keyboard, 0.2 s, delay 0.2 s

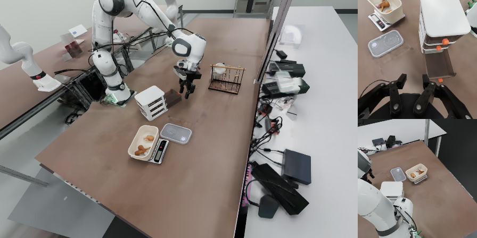R -33 637 759, -32 94 -15, -52 -4 86, 48. Camera 744, -8 76 65, 99 10 0

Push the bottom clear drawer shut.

> d12 f4 w18 q1
